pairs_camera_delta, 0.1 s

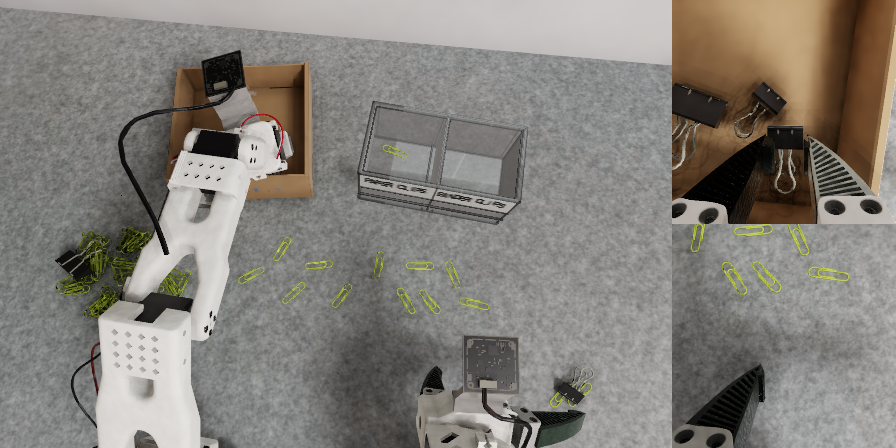R 114 146 432, 5 -19 98, 100 7 -4, 111. L -68 -80 516, 10 -13 99, 97 -23 -13, 18. Camera 497, -3 -31 -95

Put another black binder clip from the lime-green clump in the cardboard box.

L: position x=+1 y=-2 z=+1 rotation rx=-0.6 ry=-0.1 rz=+0.1 grip=+15
